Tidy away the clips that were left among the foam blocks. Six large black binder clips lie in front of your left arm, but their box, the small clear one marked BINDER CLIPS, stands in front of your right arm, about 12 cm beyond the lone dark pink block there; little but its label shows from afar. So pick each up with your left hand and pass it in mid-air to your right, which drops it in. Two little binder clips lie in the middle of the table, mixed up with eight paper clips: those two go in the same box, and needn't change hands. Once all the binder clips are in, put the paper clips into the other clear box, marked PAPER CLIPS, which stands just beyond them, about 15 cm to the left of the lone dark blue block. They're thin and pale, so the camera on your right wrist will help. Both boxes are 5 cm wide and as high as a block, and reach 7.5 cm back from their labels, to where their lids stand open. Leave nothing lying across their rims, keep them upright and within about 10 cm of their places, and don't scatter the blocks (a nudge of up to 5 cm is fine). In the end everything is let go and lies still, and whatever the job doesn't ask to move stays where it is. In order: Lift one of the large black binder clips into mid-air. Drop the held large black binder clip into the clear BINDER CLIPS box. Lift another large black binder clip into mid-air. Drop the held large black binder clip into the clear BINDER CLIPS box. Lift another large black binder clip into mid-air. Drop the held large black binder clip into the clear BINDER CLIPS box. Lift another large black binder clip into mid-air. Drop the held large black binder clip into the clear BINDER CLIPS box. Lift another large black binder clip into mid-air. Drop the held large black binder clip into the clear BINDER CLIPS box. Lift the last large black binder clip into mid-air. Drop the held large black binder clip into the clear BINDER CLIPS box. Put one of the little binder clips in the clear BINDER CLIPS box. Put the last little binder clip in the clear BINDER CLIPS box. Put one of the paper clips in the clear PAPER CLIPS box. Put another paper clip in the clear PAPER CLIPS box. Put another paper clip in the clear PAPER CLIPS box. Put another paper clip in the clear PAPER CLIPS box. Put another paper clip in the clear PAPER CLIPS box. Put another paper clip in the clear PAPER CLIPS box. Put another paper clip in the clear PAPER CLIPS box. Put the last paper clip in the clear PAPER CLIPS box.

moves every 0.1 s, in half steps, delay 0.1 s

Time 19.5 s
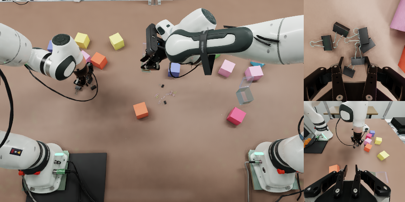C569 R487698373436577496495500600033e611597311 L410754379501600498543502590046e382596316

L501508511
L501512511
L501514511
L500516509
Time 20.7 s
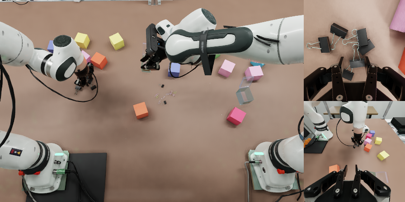C569 R487698373436577496495500600033e611597311 L410756380500600499543501590046e383598318

L501516506
L501516506
L502514508
L502512508
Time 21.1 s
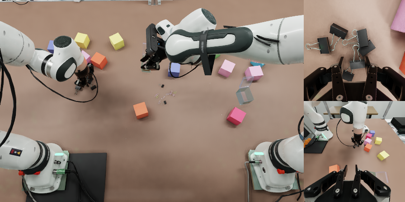C569 R487698373436577496495500600033e611597311 L410757380500600499543501590046e383598318

L504512507
L503510505
L503510505
L502510504
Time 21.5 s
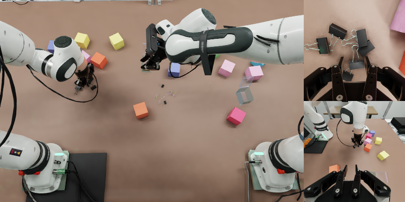C569 R487698373436577496495500600033e611597311 L410757380500600499543501590046e383598319

L502510504
L501510502
L501510502
L500500500
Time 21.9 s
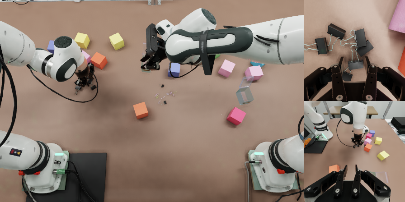C569 R487698373436577496495500600033e611597311 L410757381500600500544500590046e383598319

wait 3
L501494502
L505488504
L505488504
L504488503
L502490499
L503490496
L502492495
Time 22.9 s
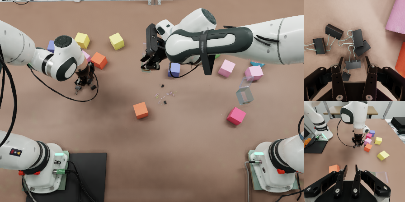C569 R487698373436577496495500600033e611597311 L410757382500600501543499590046e383598319

L502492495
L502492495500500500460
L501492497500498500460
L501490497500498500460
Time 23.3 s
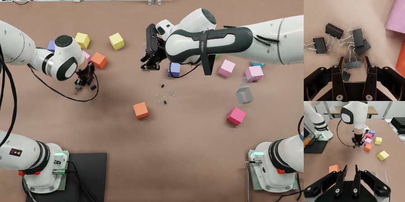C569 R487698373436577496495500600033e611597311 L411757381500600500544500590031e383598319

L499490498500498500470
L501470497500498500470
L501450497500498500470
L503416496501500497490
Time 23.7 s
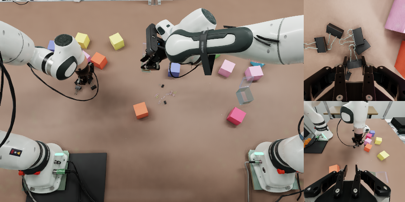C569 R487698373436577496495500600033e611597311 L411754381500600499543501590031e383596315

L504388498502504495490
L519384494503532485490
L534392491507556476490
L543422488512572468490
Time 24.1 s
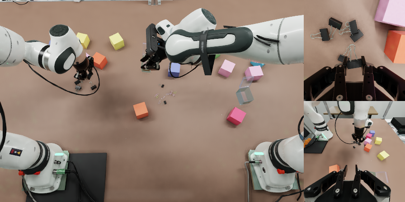C569 R487698373436577496495500600033e611597311 L416738382507600499552497585031e381592305

L535454485514568472490
L537472484516570471490
L531484490516564475490
L537480493521568472490
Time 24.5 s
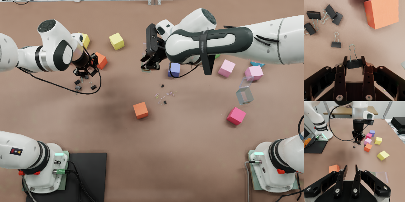C569 R487698373436577496495500600033e611597311 L425731380524597500577481561031e380589297

L534480495523562476490
L543474495529568473490
L541474496528560476490
L550470496535564472490
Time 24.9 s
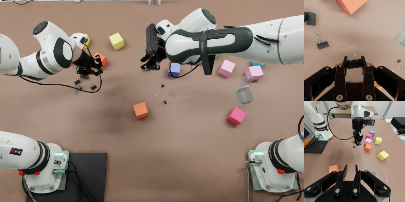C569 R487698373436577496495500600033e611597311 L432728379537593501588465534031e381589295

L543472499534556475490
L550468500539564472490
L540474503537554475490
L548470504544558472490
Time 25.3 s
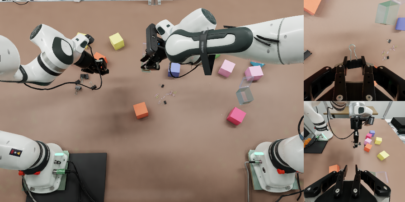C569 R487698373436577496495500600033e611597311 L442723377553585502585447494031e381588293

L538476507541548475490
L549472505550556470490
L536476508544546476490
L545474507554550473490
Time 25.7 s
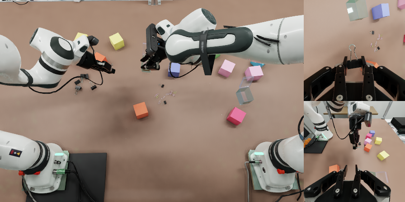C569 R487698373436577496495500600033e611597311 L450719375565576502571440463031e381588293

L535480510549540478490
L545478507560546472490
L533486510549538478490
L542484509561540474490
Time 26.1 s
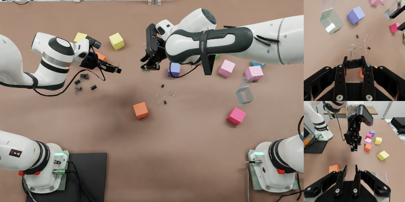C569 R487698373436577496495500600033e611597311 L461712374578562503546446429031e381588293

L531492515553530480490
L546490514565536473490
L534500513553528480490
R498498501 L543498513563530477490
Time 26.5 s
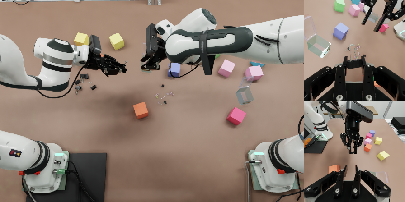C569 R487698373436577496495500600033e611597311 L469706373587549504523466409031e381588294

R498496501 L550498516572530474490
R497472506 L541504516563524477490
R496448509 L526514518544514485490
R494440510 L508524519525506496490
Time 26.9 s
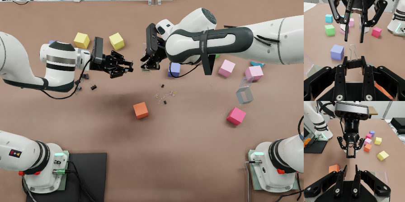C569 R487697374436577497495499600033e611596310 L477702372594534503506494400031e382589297

R492440507 L497528520512500500490
R493460504 L491528521506496503490
R494480501 L490528519504496503490
R494494501 L489530517502496504490
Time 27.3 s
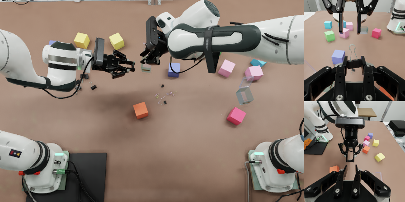C569 R487689375436577498495498600033e612595308 L478701372594533503504499400031e383590299

R494500501 L488530516502496504490
R494500501 L488528516
R492498502 L492522514
R490498503 L494514510
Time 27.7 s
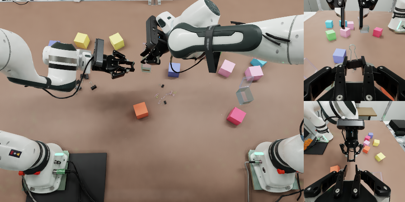C569 R487689375436577497495499600033e612595307 L477704373594533504505499400031e383590301

R490500503 L498506505
R492504502
R494506501
R494506501 L501496497
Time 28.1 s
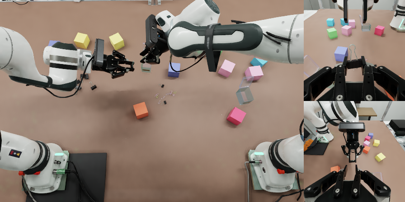C569 R486689375436577497495500600033e612595308 L476706375594534505505500400031e383591302

R495504503 L501496497
R496502502 L499496498
L499496498
L499496498
